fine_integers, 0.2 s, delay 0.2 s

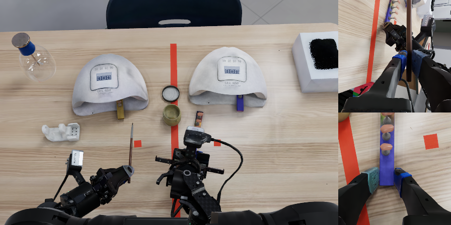R 261 -50 15, 59 -13 -79, -23 -97 -1, 17. L 185 97 142, 57 -72 -40, 12 -41 90, 6. Camera -3 -4 867, 41 2 -91, -2 -100 -3
26085,-4995,1460,28937,-3412,9841,1741,18510,9677,14182,19571,5120,5317,565

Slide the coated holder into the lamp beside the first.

26174,-8697,3045,29164,-2408,10086,0,18508,9689,14175,19559,5134,5330,0
